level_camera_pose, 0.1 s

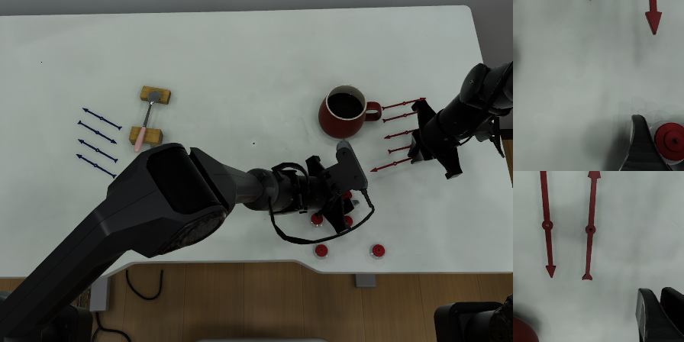R 293 797 328, -16 99 -6, 31 0 -95, 8. L 167 836 267, 63 74 23, 34 0 -94, 36. Camera 855, -1 94 35, 100 1 0
R573699332484599494531500405008 L542709317563574523534500406036

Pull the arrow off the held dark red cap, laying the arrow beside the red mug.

R582702338486599496528500404000 L542708317564573523535500406038
